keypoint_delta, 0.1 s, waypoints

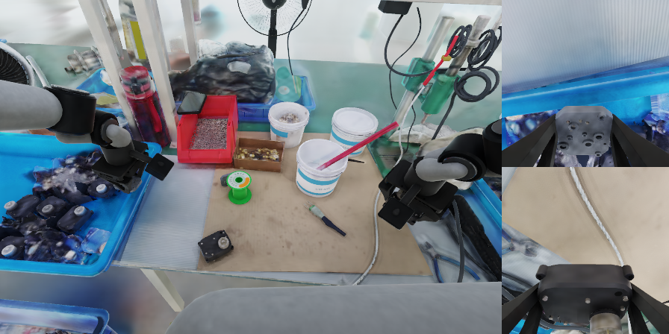R 326 441 311, 13 99 11, -66 0 75, 68. L -283 437 378, -13 99 3, -26 0 -97, 42. Base. Camera 546, -1 72 70, 100 1 0

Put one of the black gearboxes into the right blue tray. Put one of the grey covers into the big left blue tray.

R572501495472500522536500468 L474499495511500537486500457 B500499500
